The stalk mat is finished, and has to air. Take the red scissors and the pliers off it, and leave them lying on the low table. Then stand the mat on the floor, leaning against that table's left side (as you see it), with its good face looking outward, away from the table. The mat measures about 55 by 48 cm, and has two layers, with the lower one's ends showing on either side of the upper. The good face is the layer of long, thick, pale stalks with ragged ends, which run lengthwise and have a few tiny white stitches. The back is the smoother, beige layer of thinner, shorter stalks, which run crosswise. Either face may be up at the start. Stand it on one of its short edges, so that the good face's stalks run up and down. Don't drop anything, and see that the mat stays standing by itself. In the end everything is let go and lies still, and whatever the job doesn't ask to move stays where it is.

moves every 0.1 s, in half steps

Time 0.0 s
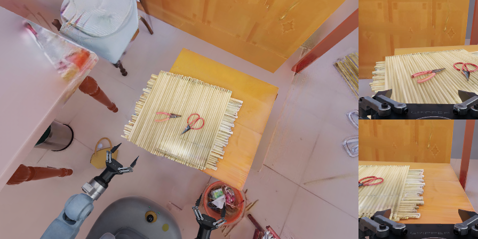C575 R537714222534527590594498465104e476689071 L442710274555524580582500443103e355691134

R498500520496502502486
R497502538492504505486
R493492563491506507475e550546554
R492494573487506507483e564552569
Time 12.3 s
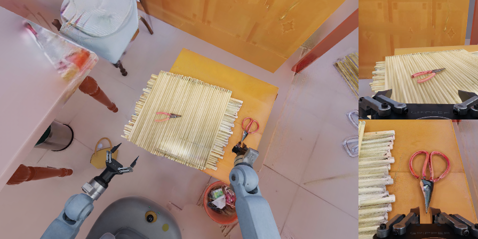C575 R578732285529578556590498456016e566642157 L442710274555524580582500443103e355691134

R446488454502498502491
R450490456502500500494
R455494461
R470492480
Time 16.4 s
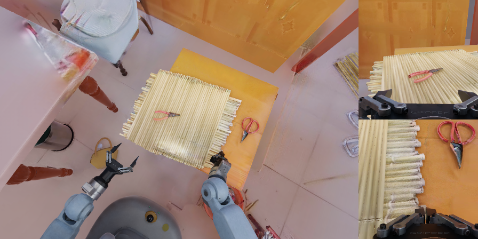C575 R553738273530577556590498456004e566648153 L442710274555524580582500443103e355691134

R476506504
R476506504
R472506506
R469506508
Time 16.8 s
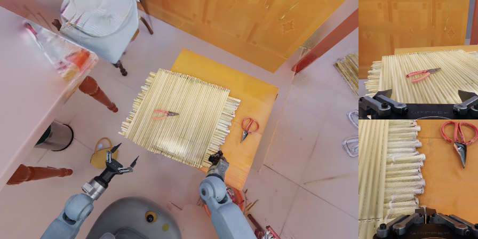C575 R551738275530577556590498456004e565649154 L442710274555524580582500443103e355691134

R472506506
R480506504
R484506501
R486506499
R486506499
R486506499
R486506499
R486506499
R486506499
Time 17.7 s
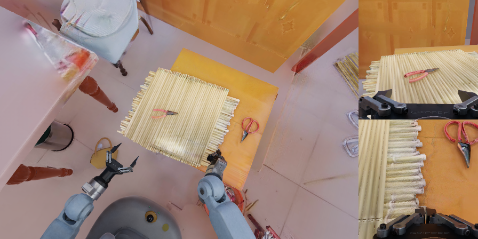C575 R549738275529577557590498456004e565650155 L442710274555524580582500443103e355691134

R488506499
R492504499
R494504498
R494504498
R494504498
R494504498
R496504498
R496504498
R496504498
R496504498
R496504498
R496504498
R496504498
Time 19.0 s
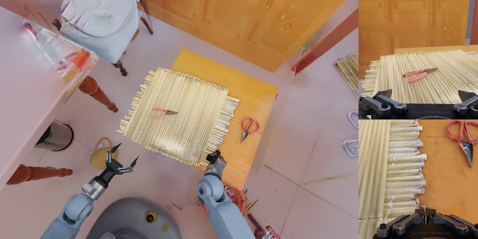C575 R548738275529577557590499456003e565650155 L442710274555524580582500443103e355691135

R498504498
R498504498
R498504498
R509496487 L511506515500506498480
R522486478 L522512530502514498480
R535470465 L528518550504520498464e461522593
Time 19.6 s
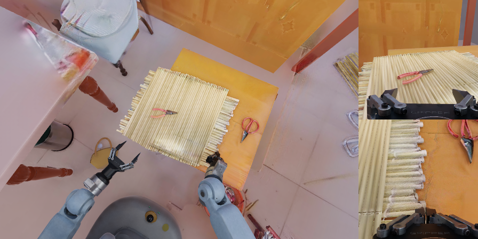C575 R548738272527578556591500458004e566648152 L445711277561523576578499438083e354693141

R549450460 L533522558504524496476e462522609
R547444460 L537524559504524498485
R543440460504504496505 L537526561504524498482
R539440457504504496505 L539524561504526496485
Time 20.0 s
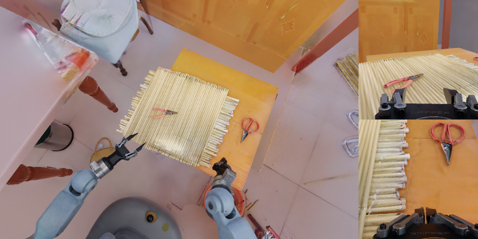C575 R554729263527578556590499457005e570643141 L454715288574518564566498425057e350698162

R536440453504502498505e515480433 L535526565504524498489
R542446449506502496511e512482425 L537520563502524500500
R546456442506504496510 L537514561500526502500
R540466443506504496506 L535508557500524502500
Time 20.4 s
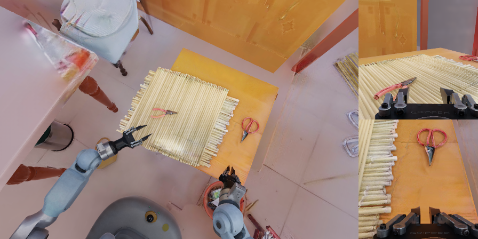C575 R560721253528576558590500456015e572639127 L462718299585517549550499414051e352700183

R542464445508504493511 L532506556498524504500
R541468439508504493510 L536504553496524506500
R543472436508506493507 L533498558498524506500
R543474434508506493511 L534498553498524506500
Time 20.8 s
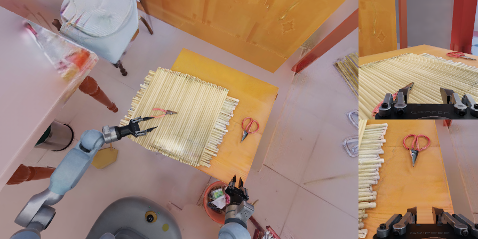C575 R565716243531573561589500455025e572635115 L468718307591521535536499407051e356698201

R541474435508504493510 L532500556498524506500
R543472434508504493507 L532500556498524506500
R543474434508506493511 L526504552499520510500
R543472432508506493509 L520506547497516514500
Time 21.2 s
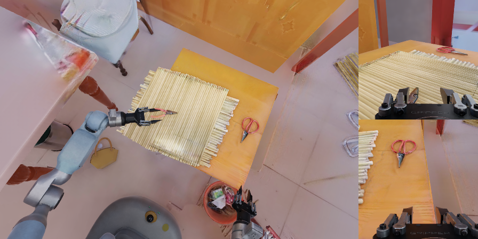C575 R572711229534568565588500453039e569627098 L476719317595527517518499402051e365691222

R541474435508504493507 L521506538497516514500
R541474437508504493509 L510510529497510516500
R540478443506506494508 L503514518497504518500
R534480451504506494506 L498514506497502518500
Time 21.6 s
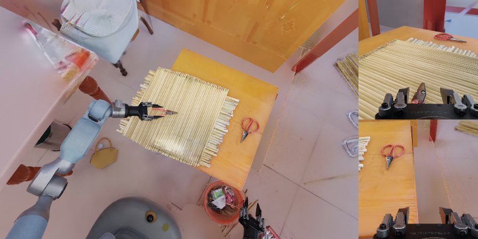C575 R577707218537564567587500451049e563621085 L478722322592538510512498401051e370686232

R529482462504504496500 L498508506499502514500
R526486470 L498504504499502510500
R524488474502502494500 L496508504499502514500
R522488478502502494500 L494512506499500516500
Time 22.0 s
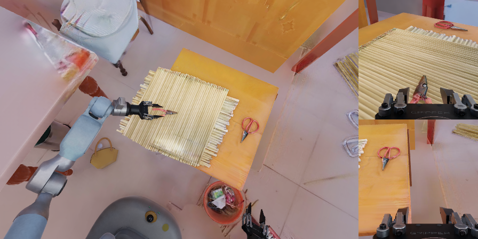C575 R579705213538563568587500451050e560618080 L477724322588546509511498401051e370683234

R522490478 L496506506499500514500
R523490480504504496500 L498506504499500514500
R521490480504504496500 L496506504499502512500
R517494483 L498504502501502508500
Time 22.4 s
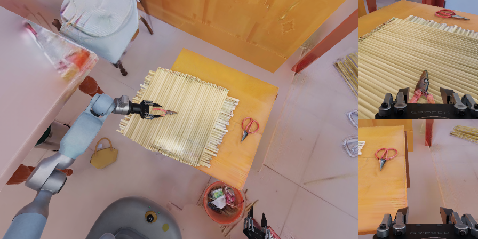C575 R580704210539562568587500451050e558616077 L477726323583555508511498401051e371681237

R517492491 L496508504499500512500
R516492495 L494512504499500516500
R516492495 L500500504501500510500
R516494495 L500500502
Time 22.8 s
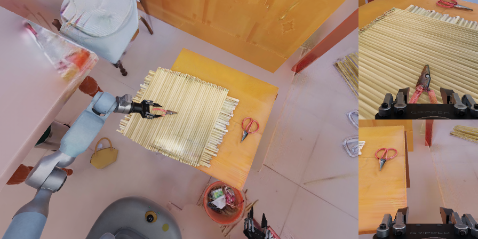C575 R580704210539562569587500451050e558616077 L477727323579561508511499401051e372679239

R516492495
R516492495
R516492495
R518492495
R518494495
R514494497
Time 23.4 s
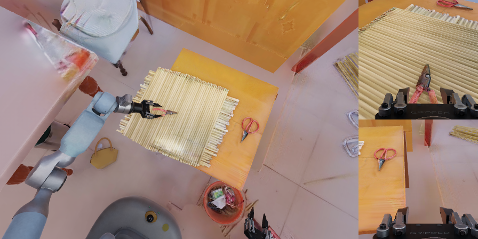C575 R581704209539562568587500450050e558616077 L476727323579561508511499401051e372679239

R512494497
R512494497
R512494497
R512494497
R508496499
R506498500
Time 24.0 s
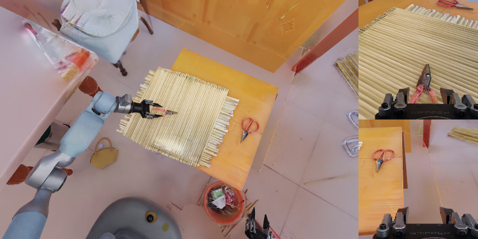C575 R582704209540561568587499450050e558615076 L476727324579561508511499401051e372679239

hold
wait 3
L508508501
L516516503
L528522500498502498500
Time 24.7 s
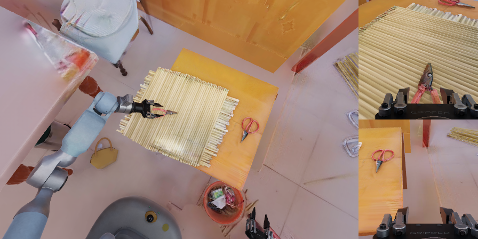C575 R582704209540561568586499450050e558615076 L478729324579561508511499401051e374679239

L532526499
L528526500
L526524500
L516512499500502500460
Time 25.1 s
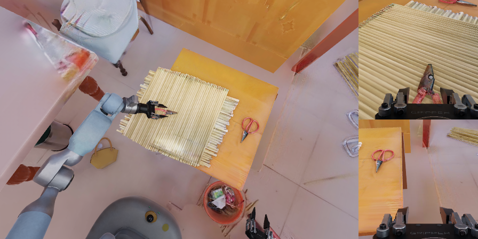C575 R582704209540561568586499450050e558615076 L483734325579561507510499401046e379680240

L508504497500502500460
L502500498500500500460
L504502498498500500466
L504502498498500500466
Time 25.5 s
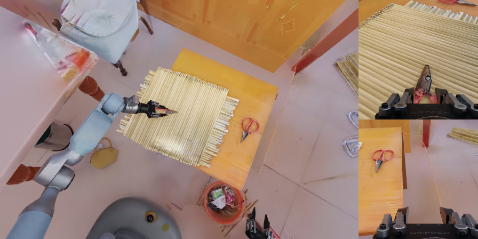C575 R582704209540561568586499450050e558615076 L483734325579561507510499401034e379679240

L502502498500500500466
L504464496
L504426496
L504434500
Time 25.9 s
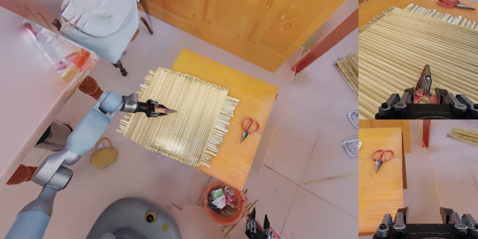C575 R582704209540561568586499450050e558615076 L483727325578562508511499401034e378678241

L506466502
L504496496
L504498496
L504498496
L504498496
L502498498
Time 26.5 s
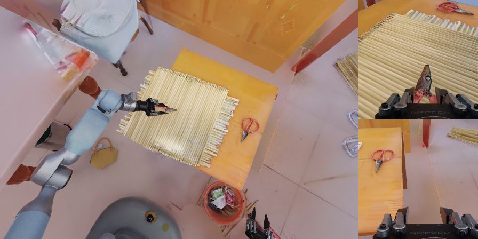C575 R582704209540561568586499450050e558615076 L483725325579561508510499401034e377678241

hold
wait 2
L521498486
L540500473
L559500457500500498490
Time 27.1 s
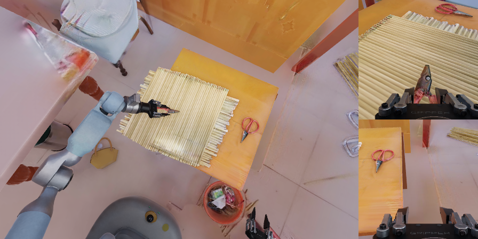C575 R582704209540561568586499450050e558615076 L488725322579561508511499401034e379680240

L561502453
L562502451500498500490
L542500469
L543498466
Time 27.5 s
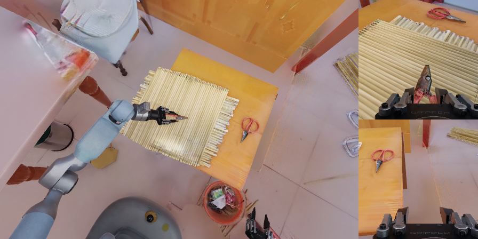C575 R582704209540561568586499450050e558615076 L498725314579561509512498401034e382684237

L547500466502498500490
L566500449
L543502464500500500490
L542500469
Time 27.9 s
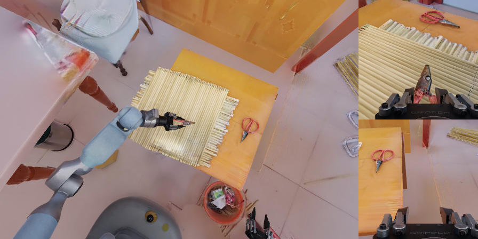C575 R582704209540561568586499450050e558615076 L507725307579561510513498401034e386687234

L549502466500496500490
L566500449
L543502462
L540500469
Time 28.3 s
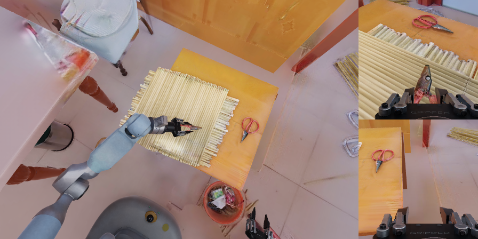C575 R582704209540561568586499450050e558615076 L516725300579561510515498401034e391690231

L547502466502496502490
L566500449e527508492
L545500462e508496505
L538500471
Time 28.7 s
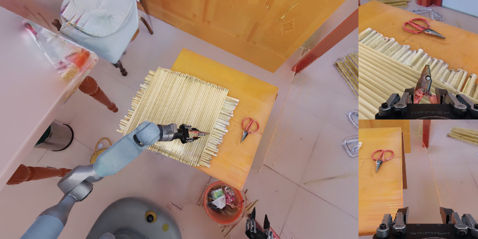C575 R582704209540561568586499450050e558615076 L526726293579561511516498401034e395691230

L546500468502498500490
L559502455502498502490
L540502467e502470530
L536500473
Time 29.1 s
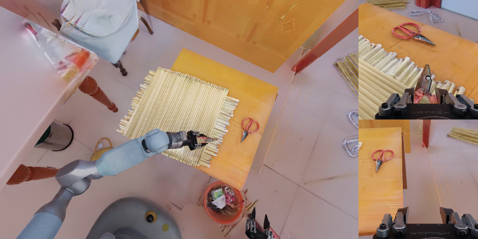C575 R582704209540561568586499450050e558615076 L535726286578561513518498402034e395684237

L544502472
L562500451500498500490
L542500467e521482514
L540500473
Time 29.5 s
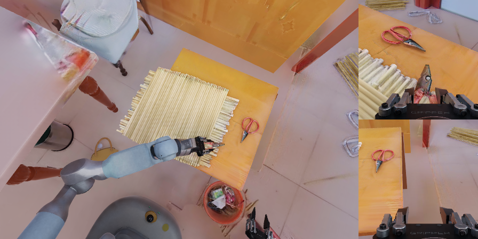C575 R582704209540561568586499450050e558615076 L544726279578561514519498402034e401682239

L548500470
L564500453502498500490
L542500469e529486508
L540500469e529482510
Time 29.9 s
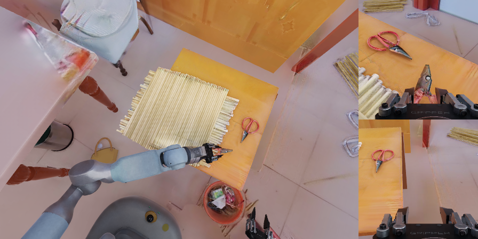C575 R582704209540561568586499450050e558615076 L554727272578561515521498402034e408682238

L546500474
L562498453500500500490
L542500467
L538510473500498500490e532484503
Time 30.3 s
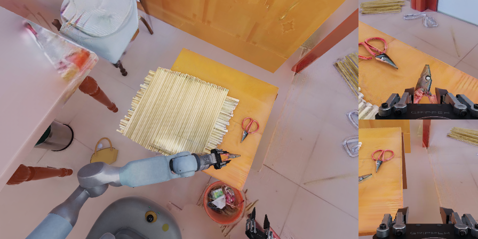C575 R582704209540561568586499450050e558615076 L563727265578561515521498402034e416681236

L542520473e538480503
L551516462
L532510477
L514522495502498500490
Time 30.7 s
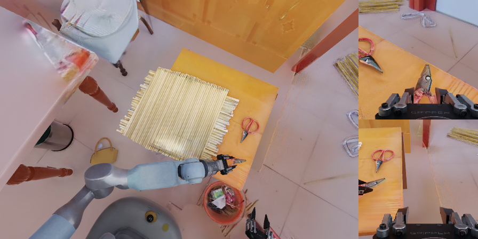C575 R582704209540561568586499450050e558615076 L571730260578561516522498402034e422679236

L510530499e511480513
L509534489e513474517
L506524498
L506518502
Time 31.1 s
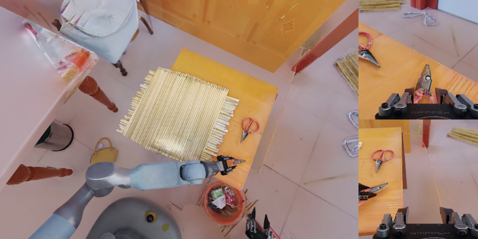C575 R582704209540561568586499450050e558615076 L572735259578561517522498403034e424676237

L508514495
L508512495e511480511
L504514496e509476513
L500512504
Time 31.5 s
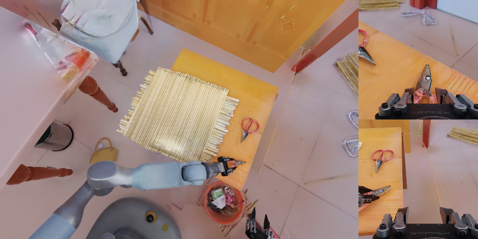C575 R582704209540561568586499450050e558615076 L573738258578561516522498403034e426674238

L500514504
L500508502500500500524
L502504498500500500524e504492504
L502502498500500500522e504492504
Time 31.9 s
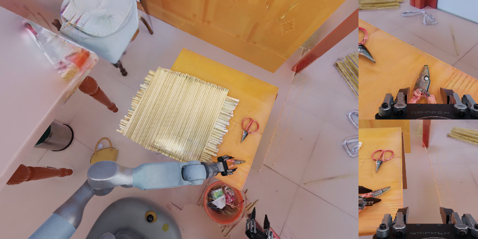C575 R582704209540561568586499450050e558615076 L573739258578561516522498403053e426673239

L500502502502500502507
hold
hold
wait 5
L496480500
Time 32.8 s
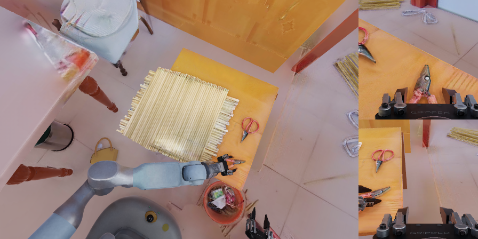C575 R582704209540561568586499450050e558615076 L573739258577561517522498403057e426672239

L492460501
L478436502500494494500
L464426501497488488500
L447444492492482481500e421514518
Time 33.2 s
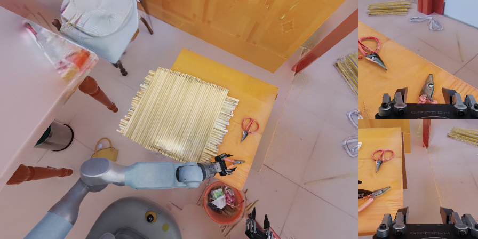C575 R582704209540561568586499450050e558615076 L568727260579557522529496404057e418674242

L437462489490476475500e414528507
L427480488492474477500
L428480484490474475500
L431474485490474473500
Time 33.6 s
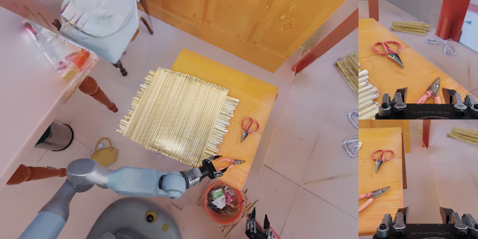C575 R582704209540561568586499450050e558615076 L556722259582546534544486411057e403680241

L429476492490474473500
L431478489490474475500
L429478492490472475500
L429476492490472475500
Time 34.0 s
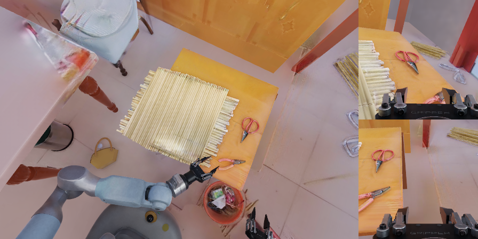C575 R582704209540561568586499450050e558615076 L540715259581531550558470424057e389689232

L427478494490472475500e445542442
L427478494490472475500e449542438
L427482494488472475500
L427480496490472473500
